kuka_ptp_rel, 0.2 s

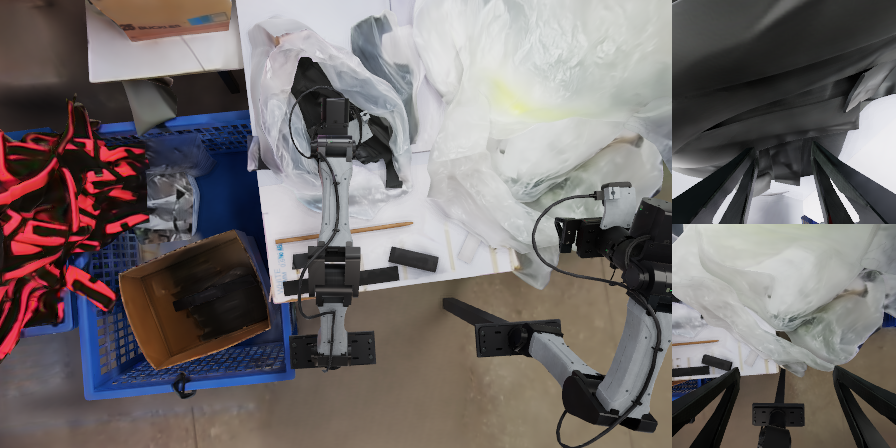R joints -12 78 98 -85 -7 -11, 274 -268 1062, 43 3 -90, 1 -100 -3, 98. L joints -4 131 109 -52 -6 61, 508 211 814, 28 8 -96, -86 -42 -29, 55. Camera 258 215 2019, 4 -1 -100, -6 -100 1

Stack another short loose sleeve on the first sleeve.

R: GRIP(98.2)
L: PTP_REL {A1 0.00, A2 0.10, A3 0.08, A4 -0.10, A5 0.00, A6 -0.01}
L: GRIP(54.9)
